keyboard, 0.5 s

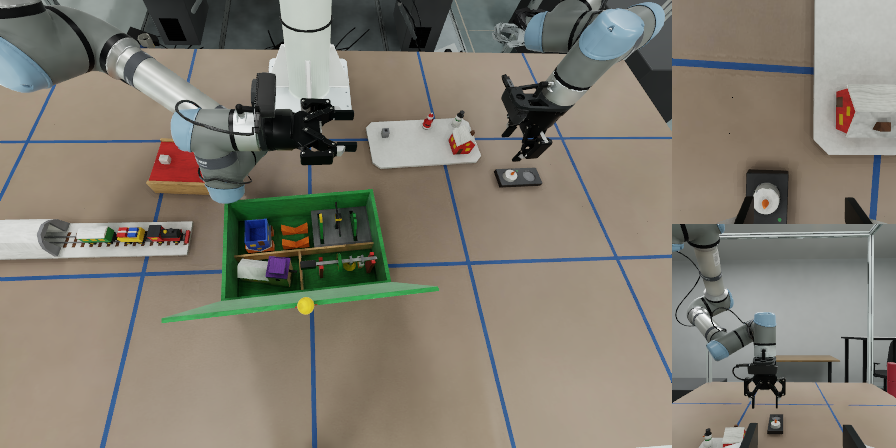R 54 437 397, 100 0 5, 5 0 -100, 74. L 492 603 509, 1 100 0, -11 0 99, 76. Camera 707, 4 91 42, 100 -5 0

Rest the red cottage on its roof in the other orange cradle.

R> x1 L> a23 r1 w20
